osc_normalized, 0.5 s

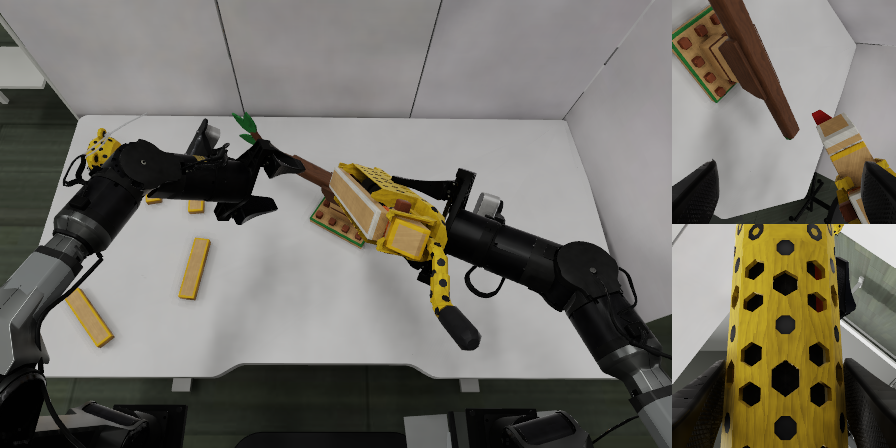R 265 -80 362, 48 86 -19, -73 27 -63, 62. L 341 77 282, 32 -71 -63, 35 -53 77, 78. Camera 4 -2 856, 43 -1 -90, 2 -100 2

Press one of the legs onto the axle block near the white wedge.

[0.039, -0.027, -0.047, 0.108, 0.349, -0.093, 0.57, 0.202, 0.271, -0.284, 0.350, -0.054, -0.037, -0.57]
